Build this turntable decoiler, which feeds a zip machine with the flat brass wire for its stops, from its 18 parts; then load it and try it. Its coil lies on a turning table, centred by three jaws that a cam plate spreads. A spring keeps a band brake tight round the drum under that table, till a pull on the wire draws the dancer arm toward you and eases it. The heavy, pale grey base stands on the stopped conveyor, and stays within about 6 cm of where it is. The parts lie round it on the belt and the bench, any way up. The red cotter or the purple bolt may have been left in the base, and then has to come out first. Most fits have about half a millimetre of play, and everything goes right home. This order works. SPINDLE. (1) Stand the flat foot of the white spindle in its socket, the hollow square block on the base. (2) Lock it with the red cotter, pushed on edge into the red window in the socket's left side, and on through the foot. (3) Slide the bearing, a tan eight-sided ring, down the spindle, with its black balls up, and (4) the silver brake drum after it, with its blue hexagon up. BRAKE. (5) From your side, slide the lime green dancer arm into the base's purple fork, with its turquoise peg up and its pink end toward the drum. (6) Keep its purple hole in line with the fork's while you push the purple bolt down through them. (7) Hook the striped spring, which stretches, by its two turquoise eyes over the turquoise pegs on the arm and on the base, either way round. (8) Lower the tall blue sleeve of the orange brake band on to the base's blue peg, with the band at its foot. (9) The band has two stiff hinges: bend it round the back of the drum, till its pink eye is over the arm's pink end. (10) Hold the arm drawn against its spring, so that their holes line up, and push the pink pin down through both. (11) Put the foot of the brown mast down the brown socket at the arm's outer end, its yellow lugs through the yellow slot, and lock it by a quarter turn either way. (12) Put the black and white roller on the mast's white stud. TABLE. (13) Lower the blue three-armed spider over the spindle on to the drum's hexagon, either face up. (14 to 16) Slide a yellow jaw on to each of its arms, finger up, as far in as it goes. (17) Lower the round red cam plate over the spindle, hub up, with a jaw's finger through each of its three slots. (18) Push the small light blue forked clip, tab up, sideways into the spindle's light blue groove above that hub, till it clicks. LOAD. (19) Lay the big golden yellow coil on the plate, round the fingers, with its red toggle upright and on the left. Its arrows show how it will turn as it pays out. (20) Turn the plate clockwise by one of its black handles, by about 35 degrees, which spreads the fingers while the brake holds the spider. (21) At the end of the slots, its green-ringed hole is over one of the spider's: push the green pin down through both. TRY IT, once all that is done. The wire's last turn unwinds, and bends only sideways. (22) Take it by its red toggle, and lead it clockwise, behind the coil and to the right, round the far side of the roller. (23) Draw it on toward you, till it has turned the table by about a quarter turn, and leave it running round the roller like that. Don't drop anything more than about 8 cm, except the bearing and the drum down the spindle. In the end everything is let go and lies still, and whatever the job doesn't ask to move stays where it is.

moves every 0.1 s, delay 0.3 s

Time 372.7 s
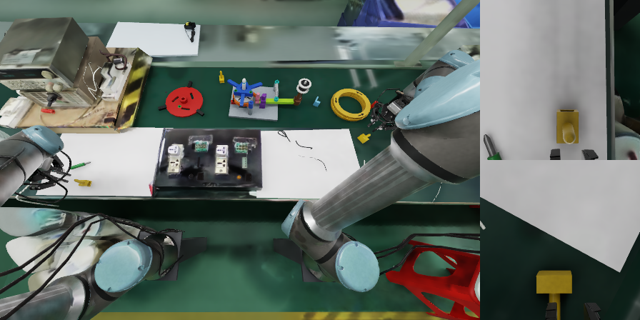C568 R647675358486599491449500586024 L333670299500600500497500400020

hold
hold
hold
hold
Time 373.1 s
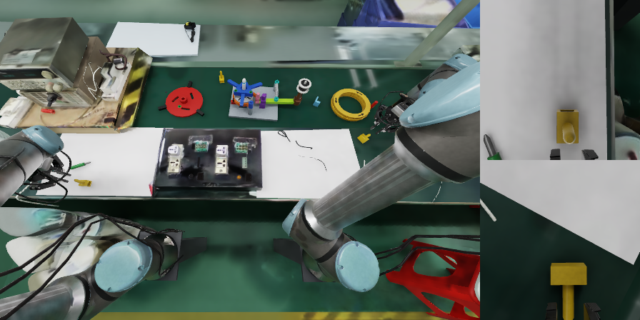C568 R650676357486599492449500586024 L333670299500600500497500400020

hold
L502506500500500500517
L503512500500500500517
L504517500500500500517
L505522500500500500517
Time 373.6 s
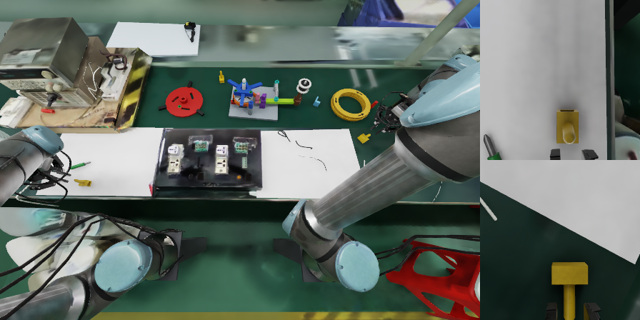C568 R650676357486599492449500586024 L333670299500600500497500400020

L505520500500500500510
L504520500
L504520500
L504520500
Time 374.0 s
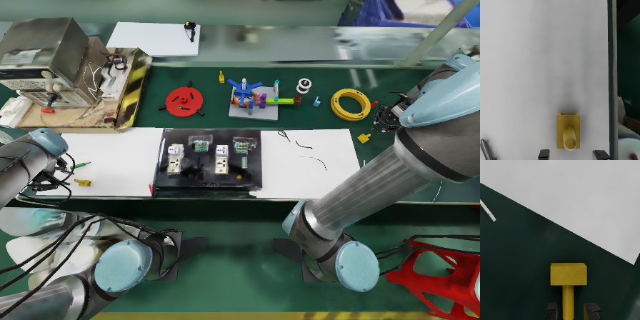C568 R650676357486599492449500586024 L334673299500600500497500400037

L504520499
L504518499
L503517499
L503515500
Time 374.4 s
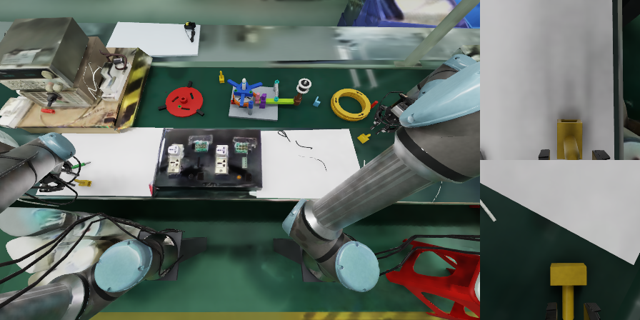C568 R650676357486599492449500586024 L335678299500600500497500400037

L503514500
L502513500
L502512500
L502511500
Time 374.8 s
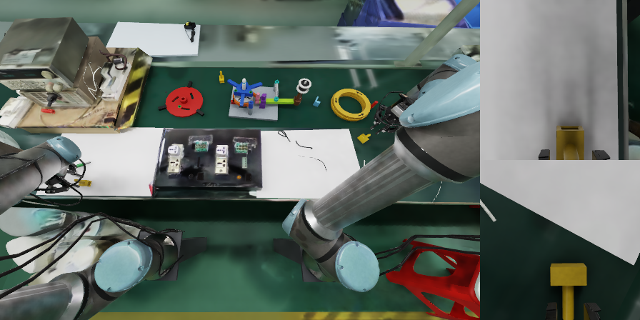C568 R650676357486599491449500586024 L336682299500600500497500400037

L501510500
L501509500
L501508500
L501507499
